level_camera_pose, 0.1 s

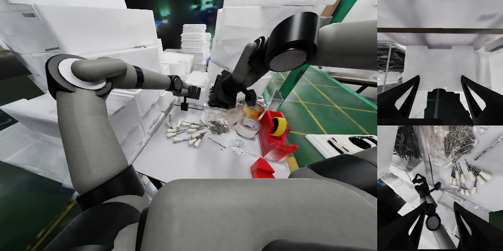R 94 217 359, -33 76 56, -26 50 -83, 58. L 12 340 616, 24 60 77, -95 0 30, 90. Base. Camera 421, -1 71 70, 100 1 0
R523554340467576556474550417058 L503585404524560577405500530090 B500500500

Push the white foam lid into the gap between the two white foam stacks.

L503585402525560577405500530089 B500500499
